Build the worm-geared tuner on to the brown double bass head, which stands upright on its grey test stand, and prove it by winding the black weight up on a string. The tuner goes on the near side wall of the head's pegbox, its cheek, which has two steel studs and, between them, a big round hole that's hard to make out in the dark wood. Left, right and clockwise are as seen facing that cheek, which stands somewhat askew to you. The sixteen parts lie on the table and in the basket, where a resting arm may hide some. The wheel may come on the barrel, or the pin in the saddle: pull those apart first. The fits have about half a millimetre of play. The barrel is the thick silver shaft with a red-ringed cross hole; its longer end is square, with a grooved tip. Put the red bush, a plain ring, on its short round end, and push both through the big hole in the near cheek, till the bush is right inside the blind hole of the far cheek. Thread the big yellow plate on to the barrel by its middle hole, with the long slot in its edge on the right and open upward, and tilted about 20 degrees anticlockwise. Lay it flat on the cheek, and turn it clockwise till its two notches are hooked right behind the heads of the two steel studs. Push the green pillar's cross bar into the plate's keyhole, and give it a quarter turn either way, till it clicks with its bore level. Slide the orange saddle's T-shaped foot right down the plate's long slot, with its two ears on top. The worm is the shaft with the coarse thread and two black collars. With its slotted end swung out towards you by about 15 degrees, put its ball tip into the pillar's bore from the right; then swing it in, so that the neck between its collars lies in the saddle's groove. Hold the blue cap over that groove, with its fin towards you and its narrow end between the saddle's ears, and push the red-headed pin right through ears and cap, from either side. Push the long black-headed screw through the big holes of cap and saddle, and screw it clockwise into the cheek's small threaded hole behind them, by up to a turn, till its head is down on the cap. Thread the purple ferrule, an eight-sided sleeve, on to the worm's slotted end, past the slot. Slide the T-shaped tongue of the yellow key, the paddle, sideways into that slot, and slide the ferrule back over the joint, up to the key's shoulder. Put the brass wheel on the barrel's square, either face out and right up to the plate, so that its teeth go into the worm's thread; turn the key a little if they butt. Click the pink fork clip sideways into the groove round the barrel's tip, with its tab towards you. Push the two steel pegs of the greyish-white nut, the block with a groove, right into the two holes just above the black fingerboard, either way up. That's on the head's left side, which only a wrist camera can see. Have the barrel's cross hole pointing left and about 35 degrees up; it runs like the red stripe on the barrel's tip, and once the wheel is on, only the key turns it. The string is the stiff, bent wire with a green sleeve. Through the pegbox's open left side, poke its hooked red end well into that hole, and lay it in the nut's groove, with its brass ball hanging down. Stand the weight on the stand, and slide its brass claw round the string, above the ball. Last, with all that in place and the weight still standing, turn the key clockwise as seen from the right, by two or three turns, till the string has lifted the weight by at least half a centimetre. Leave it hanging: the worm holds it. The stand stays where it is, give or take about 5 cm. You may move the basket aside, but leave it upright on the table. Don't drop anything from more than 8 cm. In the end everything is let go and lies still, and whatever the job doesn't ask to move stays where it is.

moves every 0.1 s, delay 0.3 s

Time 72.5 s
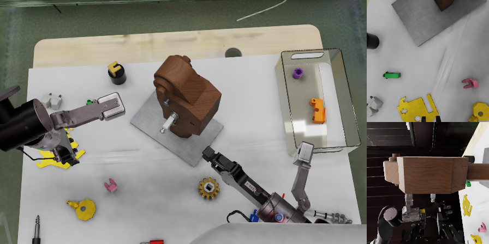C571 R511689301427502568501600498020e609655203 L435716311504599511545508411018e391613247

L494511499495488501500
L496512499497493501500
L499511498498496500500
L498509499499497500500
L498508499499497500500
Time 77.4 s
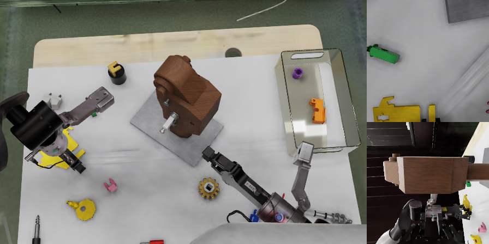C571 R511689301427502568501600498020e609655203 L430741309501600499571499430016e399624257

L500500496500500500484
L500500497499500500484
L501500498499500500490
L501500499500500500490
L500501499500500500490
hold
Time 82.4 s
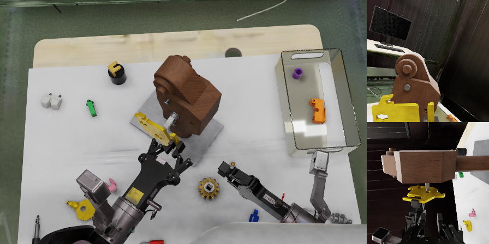C571 R518691294422506563503600495020e617648201 L497683304559501581576466445011e396635235

L500498502
L500498502
L500498502
L500498501
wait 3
L500498500500501499490
L499498500500503499490
hold
L498501501
hold
hold
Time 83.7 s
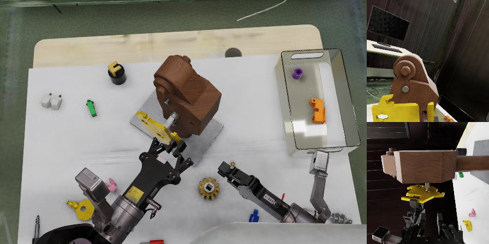C571 R518691294422506563503600495020e617648201 L497682304561500579575466443011e396634235

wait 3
L500501501
L501501502
L502500502
L502500502
L502500502
L502500502
L502500502
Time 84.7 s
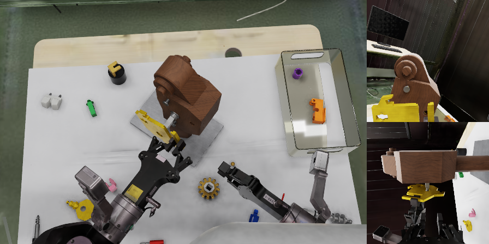C571 R518691294422506563503600495020e617648201 L497682305561500579575466443011e396634235

L501500502
L501500502
L502500503
L502500503
L502499502
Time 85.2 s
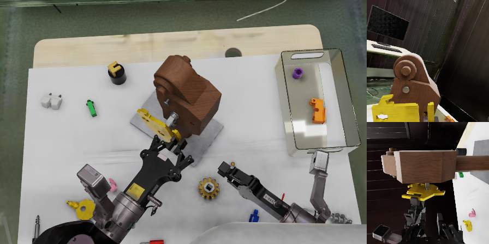C571 R518691294422506563503600495020e617648201 L497682305561500579575466443011e397635236

L502500502
L502500502
L501500503
L502500504
L504499506
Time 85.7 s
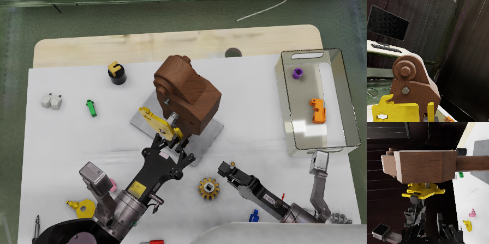C571 R518691294422506563503600495020e617648201 L498682306561500579574466443011e397635236

L505499506
L505499506
L505500506
L504500505
L503499505
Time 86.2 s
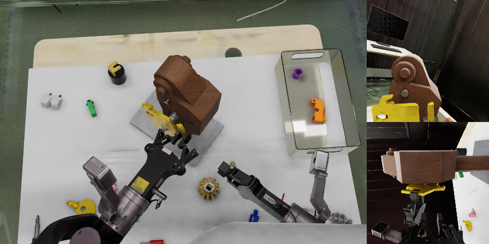C571 R518691294422506563503600495020e617648201 L500682309561500579575466443011e398636238

L503499505
L503499504e502505497
L503500502e502504497
L501501501
L501500502
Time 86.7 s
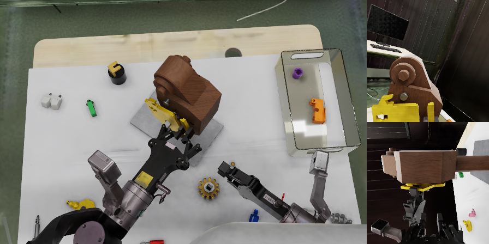C571 R518691294422506563503600495020e617648201 L502682311561500579574466443011e399638239

L502500502
L502500502
L502500502
L501500503
L502500503
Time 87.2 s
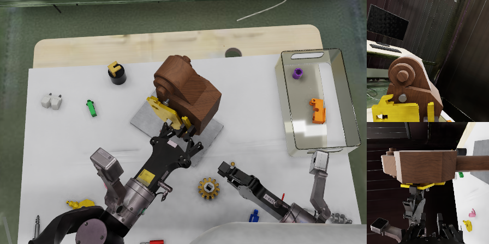C571 R518691294422506563503600495020e617648201 L502682312561500579575466443011e400638238

L502500502
L502500502
L501500503
L501500503
L502500502
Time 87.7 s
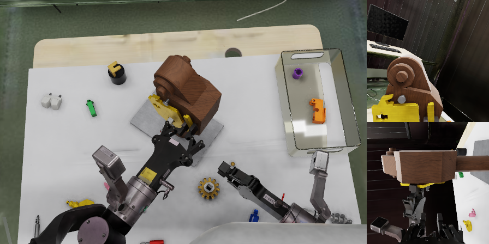C571 R518691294422506563503600495020e617648201 L503682313561500579575466443011e400639239

L502500502
L501499502
L501500502
L502500502
L501500502
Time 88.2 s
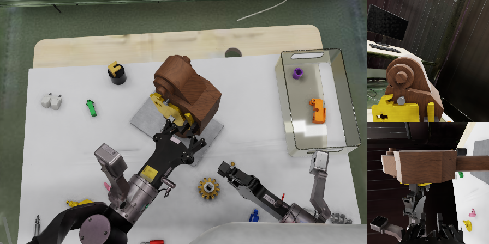C571 R518691294422506563503600495020e617648201 L504682313561500579575466443011e400639239

hold
L500500500
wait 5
L501501500501500502490
L501502499503500504490
L502503499504500505490
L502503499504500505490
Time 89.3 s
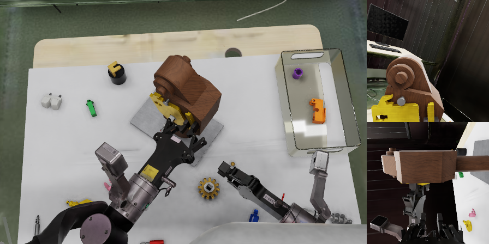C571 R518691294422506563503600495020e617648201 L504682314561500579575467443011e401640239

L502503499503500505490
L502503499503500505490
L502503499504500504490
L502503499504500504490
L501503500503500505490
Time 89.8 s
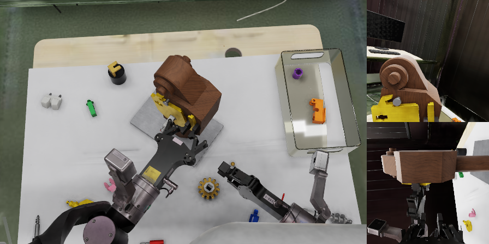C571 R518691294422506563503600495020e617648201 L505684313561501579578480440011e401640239

L501503500503500505490
L501503500504500505490
L502503499504499505490
L501503500503499504490
L501502500
